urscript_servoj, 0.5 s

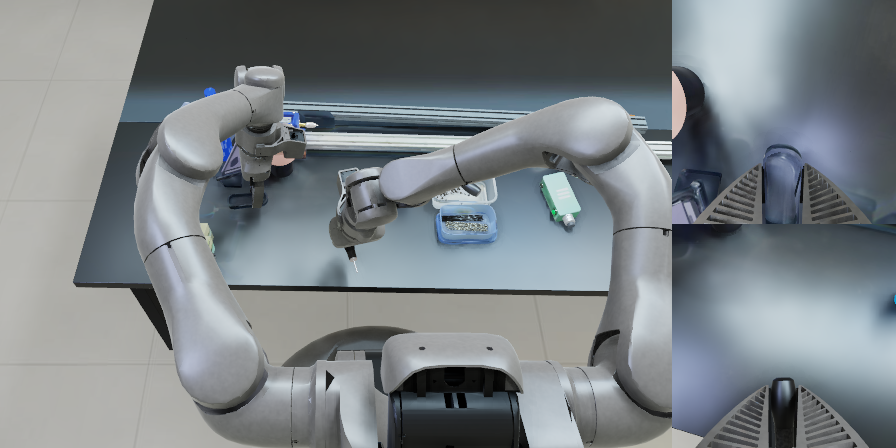R joints 36 -10 -124 -107 164 -1 -54, 472 83 76, 33 9 -94, 24 -97 0, 22. L joints -31 28 131 -66 -38 38 -61, 594 288 64, -2 14 -99, -98 -18 -1, 33. Camera -184 108 1161, 54 0 -84, 0 -100 0
servoj([0.6317, -0.1734, -2.1581, -1.8599, 2.8612, -0.0153, -0.9379]) # right
rq_move(208) # right
servoj([-0.5471, 0.4800, 2.2872, -1.1545, -0.6619, 0.6674, -1.0687]) # left
rq_move(184) # left

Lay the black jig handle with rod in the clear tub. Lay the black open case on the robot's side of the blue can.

servoj([0.8315, -0.4549, -2.2429, -1.7632, 2.5346, -0.6055, -0.5412]) # right
rq_move(230) # right
servoj([-0.5791, 0.4555, 2.2874, -1.2881, -0.6393, 0.6501, -1.0348]) # left
rq_move(255) # left
